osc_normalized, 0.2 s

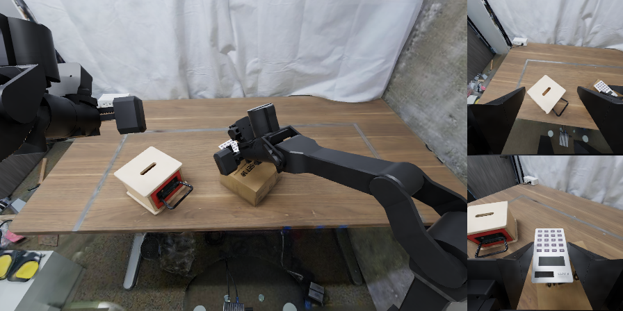R 458 28 170, 66 49 -57, 60 -80 0, 50. L 362 286 348, 76 8 -64, 11 -99 1, 86. Camera 5 36 607, 70 -1 -72, -3 -100 -2

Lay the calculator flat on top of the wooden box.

[0.050, 0.316, 0.032, 0.009, -0.012, 0.059, 0.83, -0.021, 0.093, 0.151, -0.001, 0.001, 0.059, -1.00]
